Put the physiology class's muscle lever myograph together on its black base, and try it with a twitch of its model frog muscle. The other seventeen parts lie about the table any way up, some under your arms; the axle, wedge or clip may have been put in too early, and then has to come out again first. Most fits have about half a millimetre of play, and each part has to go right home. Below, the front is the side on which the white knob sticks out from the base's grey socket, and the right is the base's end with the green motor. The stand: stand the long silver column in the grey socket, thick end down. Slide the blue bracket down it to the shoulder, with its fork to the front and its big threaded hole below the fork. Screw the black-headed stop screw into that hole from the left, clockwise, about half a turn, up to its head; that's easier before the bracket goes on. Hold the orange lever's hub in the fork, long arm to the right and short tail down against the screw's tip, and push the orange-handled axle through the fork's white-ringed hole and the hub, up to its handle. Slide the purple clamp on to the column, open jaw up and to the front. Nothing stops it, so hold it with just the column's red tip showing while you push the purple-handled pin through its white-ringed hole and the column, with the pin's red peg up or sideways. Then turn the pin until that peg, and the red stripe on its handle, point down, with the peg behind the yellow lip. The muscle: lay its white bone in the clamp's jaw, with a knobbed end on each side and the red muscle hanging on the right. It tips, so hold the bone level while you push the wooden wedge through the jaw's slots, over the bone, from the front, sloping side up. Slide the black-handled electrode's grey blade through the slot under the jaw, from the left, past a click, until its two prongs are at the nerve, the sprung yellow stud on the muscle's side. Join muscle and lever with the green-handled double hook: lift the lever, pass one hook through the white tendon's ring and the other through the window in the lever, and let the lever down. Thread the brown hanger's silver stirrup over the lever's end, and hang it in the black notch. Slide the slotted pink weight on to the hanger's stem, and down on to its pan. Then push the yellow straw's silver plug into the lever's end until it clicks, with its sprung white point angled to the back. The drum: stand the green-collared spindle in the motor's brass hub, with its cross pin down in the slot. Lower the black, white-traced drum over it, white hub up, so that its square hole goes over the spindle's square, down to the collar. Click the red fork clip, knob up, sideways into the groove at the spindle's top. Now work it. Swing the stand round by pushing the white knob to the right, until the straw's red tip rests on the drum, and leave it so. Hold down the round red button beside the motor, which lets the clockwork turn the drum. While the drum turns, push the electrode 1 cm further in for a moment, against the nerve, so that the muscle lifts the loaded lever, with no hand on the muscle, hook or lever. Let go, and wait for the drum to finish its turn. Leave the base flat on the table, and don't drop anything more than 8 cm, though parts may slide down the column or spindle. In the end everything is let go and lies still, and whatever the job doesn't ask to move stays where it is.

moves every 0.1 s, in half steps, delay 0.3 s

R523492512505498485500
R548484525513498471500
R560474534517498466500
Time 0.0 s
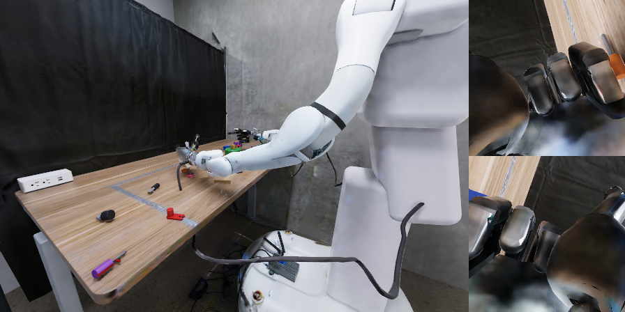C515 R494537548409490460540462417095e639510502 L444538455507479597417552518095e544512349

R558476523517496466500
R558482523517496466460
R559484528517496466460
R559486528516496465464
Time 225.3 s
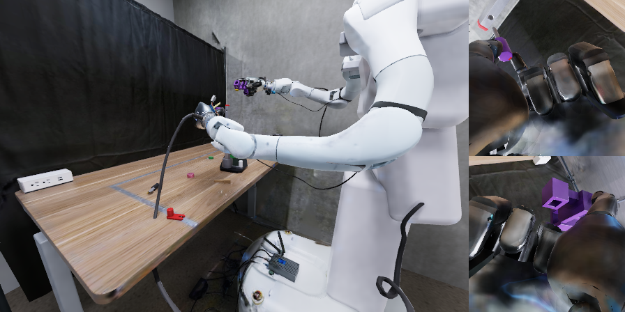C515 R509468498443530424582514444066e658486521 L481499435537500593407500537012e569513330

R484522426462496514490
R482526427462498514490
R482532427461498512490
R480536428462498511490
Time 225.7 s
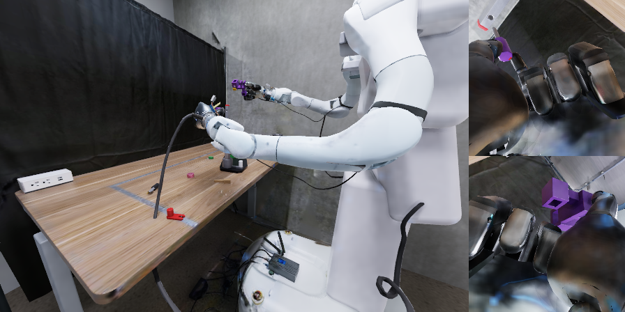C515 R506470484442503418582507443066e655499511 L481499435537500593407500537012e569513330

R479538431462498511490
R487528454475498505490
R488530456478498506490
R484526458476500510490
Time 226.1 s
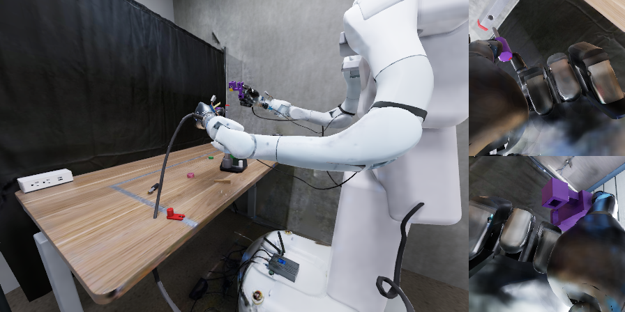C515 R502475471444476421582499442066e649511498 L481499435537500593407500537012e569513330

R485534451475498505490
R488532465483498503490
R491528477488500503490
R491526482490500503490
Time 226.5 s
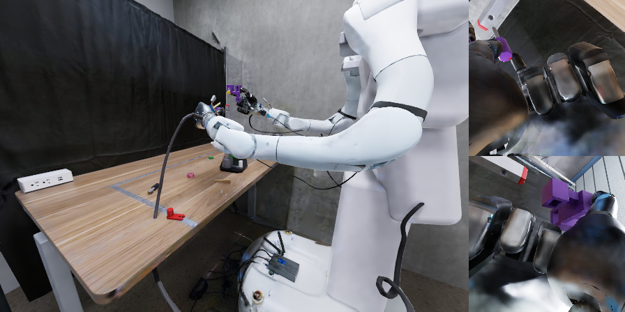C515 R499480463446461425583494444066e645517487 L481499435537500593407500537012e569513330

R495520484492500502490
R496518486494500501490
R497514488494500501490
R496514489
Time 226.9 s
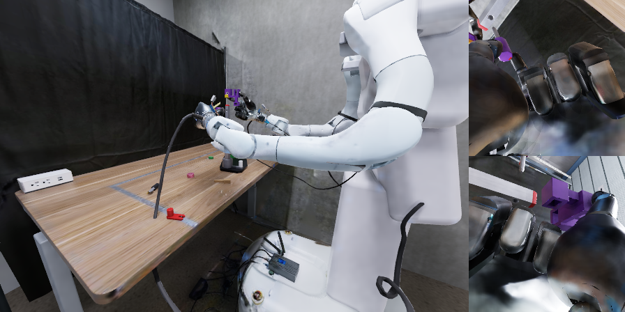C515 R498484459447454428583492444066e642520481 L481499435537500593407500537012e569513330

R496514489497498502490
R497514490495498503490
R498508492
R500504496
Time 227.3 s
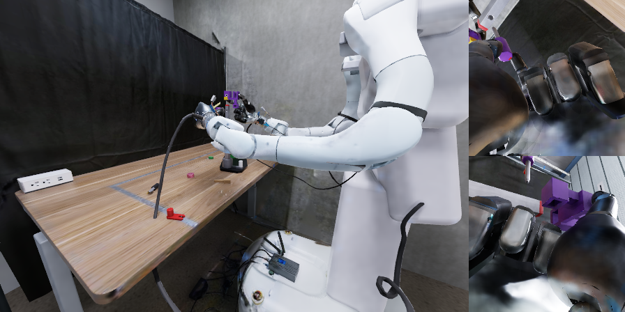C515 R497487457448452430583491445066e640520478 L481499435537500593407500537012e569513330

hold
hold
R499506498
R499512498
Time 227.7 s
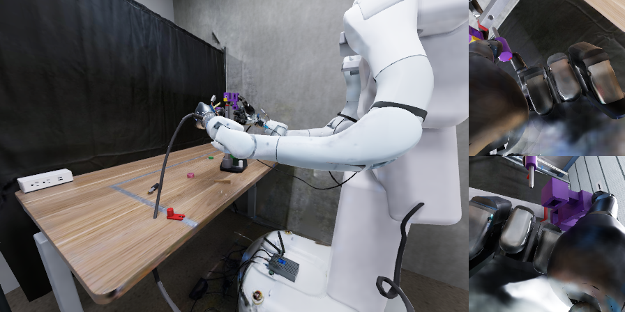C515 R497488456449450430583491445066e639521477 L481499435537500593407500537012e569513330

R499516498
R499514498
R499508498
hold
hold
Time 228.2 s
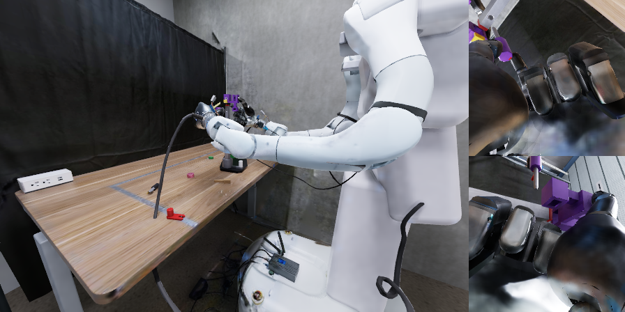C515 R497491457449450430583491445066e639521477 L481499435537500593407500537012e569513330

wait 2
R500504500
R500510500
R500514500
R500514500
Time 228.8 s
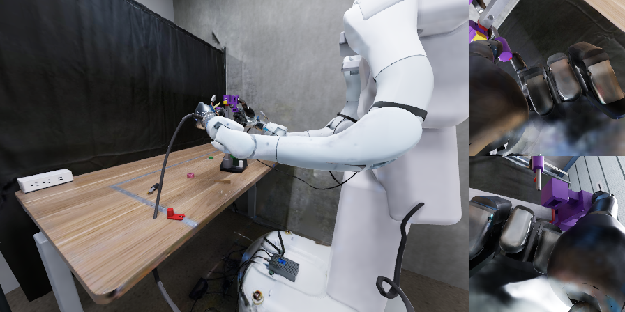C515 R497491456449450430583491446066e638521476 L481499435537500593407500537012e569513330

R500512500
R500512500
R499512498
R499512498
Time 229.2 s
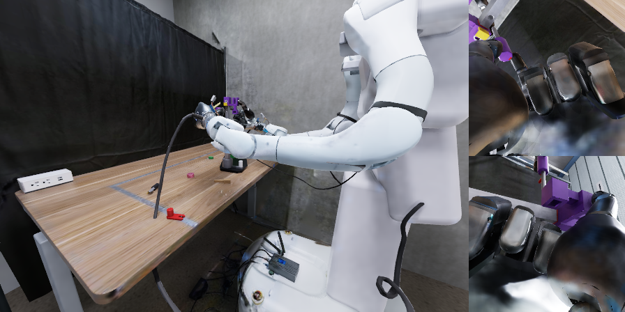C515 R497493456449450430583491445066e638521476 L481499435537500593407500537012e569513330

R500508500
R500504500
hold
hold
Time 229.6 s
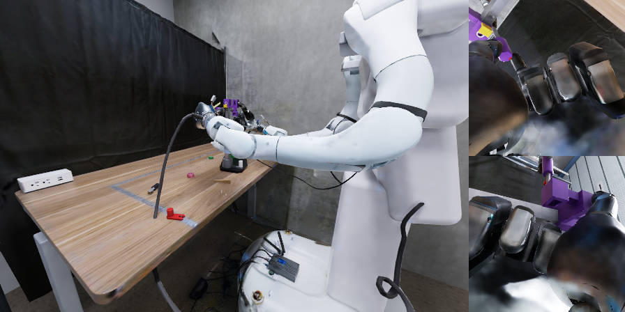C515 R497495456449450430583491445066e637521476 L481499435537500593407500537012e569513330

R500504500
R500510500
R500514500
R500514500
R500512500
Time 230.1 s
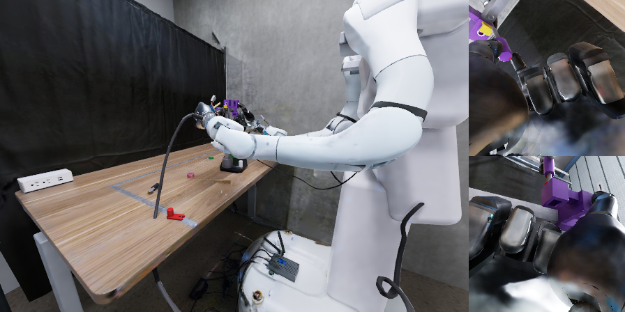C515 R497496456449450430583491445066e637521475 L481499435537500593407500537012e569513330

R500512500
R500514500
R500514500
R499514498
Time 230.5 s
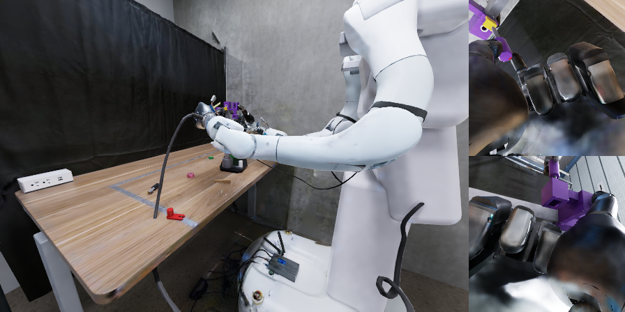C515 R497499456449450430583491445066e636521475 L481499435537500593407500537012e569513330

R499512498
R500512500
R500514500
R500510500
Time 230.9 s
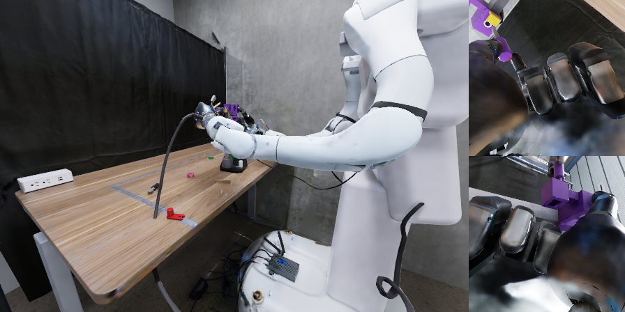C515 R497501456449450430583491445066e635521474 L481499435537500593407500537012e569513330

R500506500
R500504500
R500504500
R500504500
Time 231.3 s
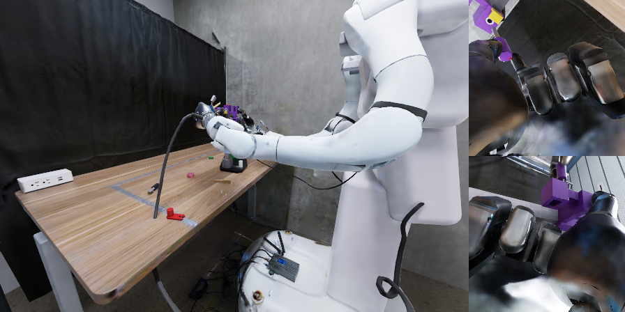C515 R497502457449450430583491445066e635521474 L481499435537500593407500537012e569513330

R500504500
R500504500
R499504498
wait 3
R500496500
R500494500
R500496500
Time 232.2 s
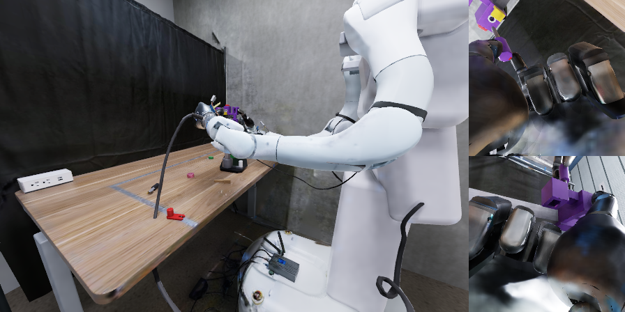C515 R496503456449450430583490446066e635521474 L481499435537500593407500537012e569513330

R500494500
R500494500
R500494500
hold
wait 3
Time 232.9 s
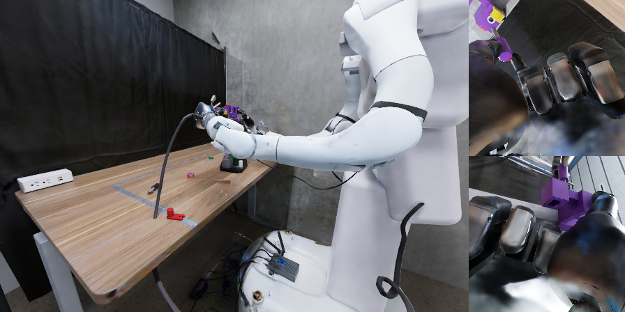C515 R496502456449450430583491446066e635521474 L481499435537500593407500537012e570513330

L505500504501496502491
L508500509502494503491
L512500512502496503491
L512500512503494505491
L512500512503494505491
L513502511502496503491
L509500507
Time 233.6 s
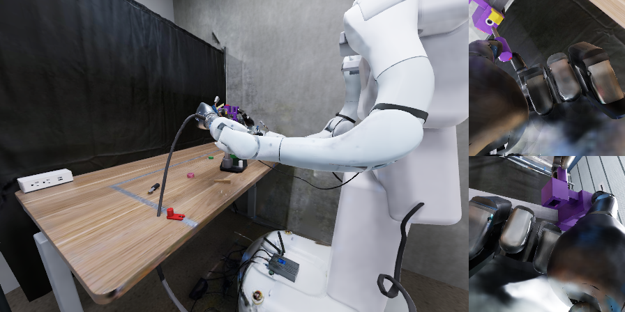C515 R496502456449450430583491446066e635521474 L481499437532500595405497532012e572514331

L505500501
hold
hold
hold
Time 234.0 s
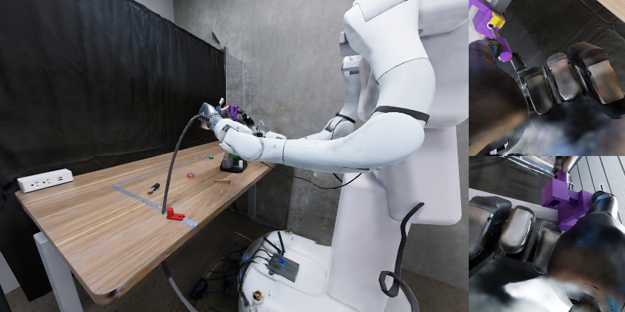C515 R496502456449450430583491446066e635521474 L483499439530500595405495530012e574515332

hold
L502500503
L504498507
L505498509
L503500510
L502500508
L502500508
L503498510
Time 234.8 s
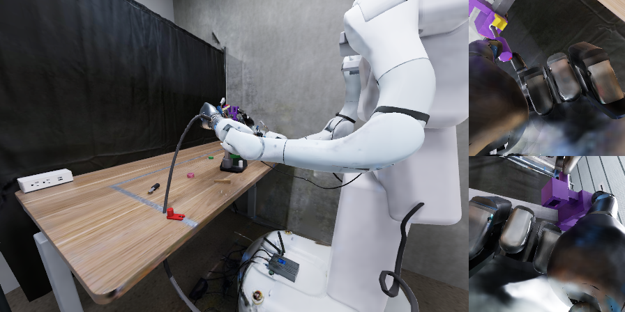C515 R496502456449450430583491446066e635521474 L484499440530500595405495530012e574515333

L503500510
L506500510
L505500509
L505500509
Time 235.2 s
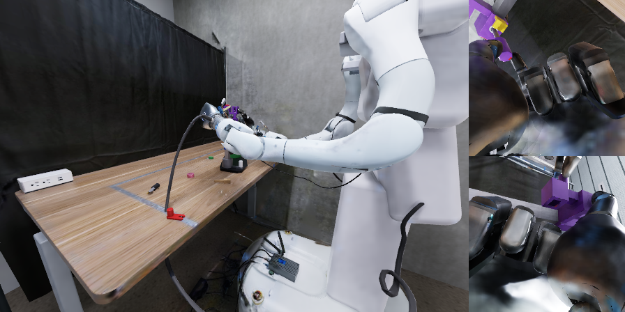C515 R496502456449450430583491446066e635521474 L484499441530500595405495530012e574516333

L505500509
L505500509
L505500509
L507500508
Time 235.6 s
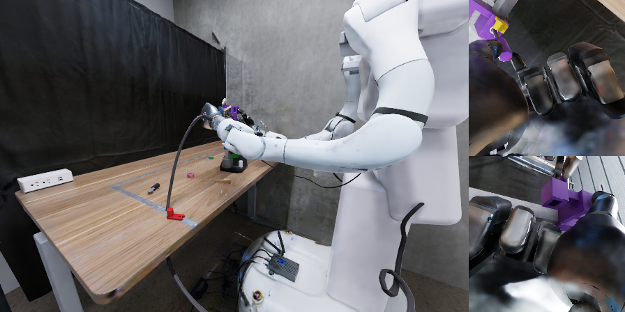C515 R496502457449450430583491445066e635521474 L484499442530499596405495530012e574516334

L507500508
L507500508
L507500508
L507500508
L506500506
L502498503
L503498505
